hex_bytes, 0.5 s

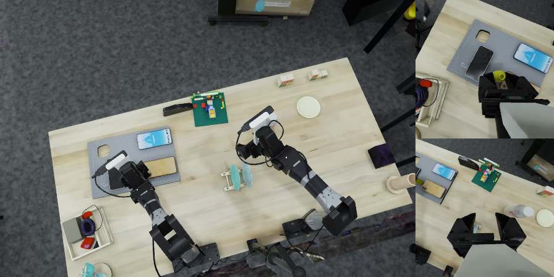R 156 1265 387, -41 76 51, 78 0 63, 68. L -337 1398 286, -39 78 49, 78 0 62, 36. Camera 1469, 0 96 29, 100 0 0

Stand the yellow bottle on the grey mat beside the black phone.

80080080080080080045BA2A78568683D86D7A8D3F
